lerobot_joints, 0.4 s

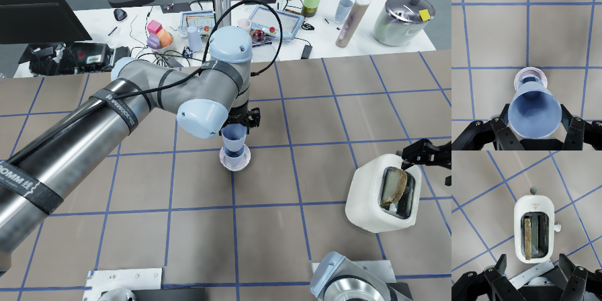R joints 53 -117 117 -92 -93 -7, 320 -457 298, -3 -5 -100, -48 -87 5, 87. L joints -116 -108 -85 -75 90 -25, 498 -14 234, 0 0 -100, 1 -100 0, 79. Camera 180 -6 799, 42 3 -91, -4 -100 -5
{"right_j1.pos": 53.5, "right_j2.pos": -116.5, "right_j3.pos": 117.0, "right_j4.pos": -92.4, "right_j5.pos": -92.9, "right_j6.pos": -7.1, "right_grip.pos": 99, "left_j1.pos": -115.8, "left_j2.pos": -108.4, "left_j3.pos": -85.3, "left_j4.pos": -75.3, "left_j5.pos": 90.1, "left_j6.pos": -25.3, "left_grip.pos": 90}

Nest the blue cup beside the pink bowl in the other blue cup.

{"right_j1.pos": 53.5, "right_j2.pos": -116.5, "right_j3.pos": 117.0, "right_j4.pos": -92.4, "right_j5.pos": -92.9, "right_j6.pos": -7.1, "right_grip.pos": 100, "left_j1.pos": -115.7, "left_j2.pos": -109.6, "left_j3.pos": -89.0, "left_j4.pos": -70.3, "left_j5.pos": 90.0, "left_j6.pos": -25.2, "left_grip.pos": 44}
